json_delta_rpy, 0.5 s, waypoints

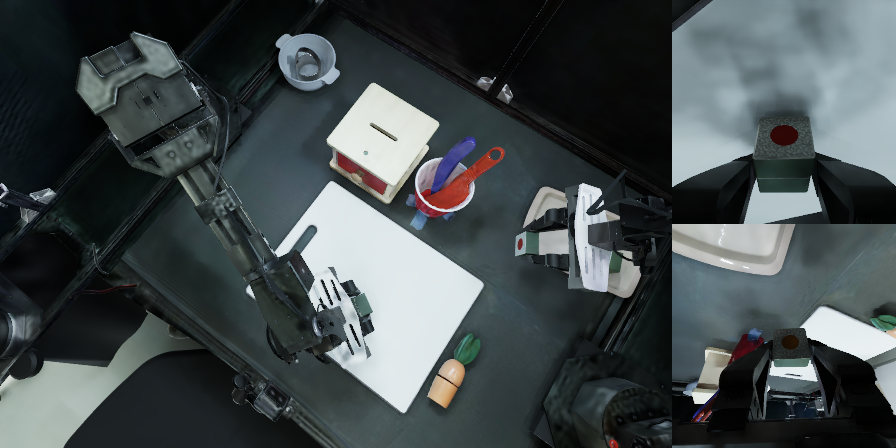R 145 -193 106, -18 32 -93, -87 -48 0, 36. L -96 -30 33, 34 -18 -92, 49 87 1, 35. Camera -126 -11 703, 18 15 -97, 59 -80 -2

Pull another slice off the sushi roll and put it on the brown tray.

{"right": {"position": {"x": 56.4, "y": -47.0, "z": -18.6}, "rotation": {"roll": -0.4, "pitch": 0.5, "yaw": -13.0}, "grip": 0.00}, "left": {"position": {"x": 1.3, "y": 0.4, "z": -2.0}, "rotation": {"roll": 0.1, "pitch": -0.1, "yaw": 0.0}, "grip": 0.00}}
